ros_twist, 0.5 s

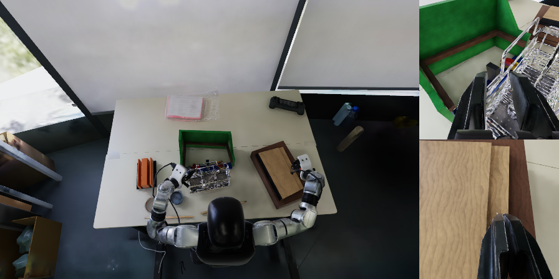R 329 -368 109, 71 23 -67, 30 -95 -1, 0. L 302 133 177, 69 -63 -35, -67 -74 1, 22. Camera -99 42 1175, 49 0 -87, -3 -100 -2

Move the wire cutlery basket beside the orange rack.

right_twist: {linear: {x: 0.000, y: 0.001, z: -0.011}, angular: {x: -0.01, y: -0.01, z: 0.00}}
right_gripper: {position: 0.000}
left_twist: {linear: {x: 0.006, y: -0.006, z: -0.004}, angular: {x: 0.01, y: 0.01, z: 0.04}}
left_gripper: {position: 0.022}
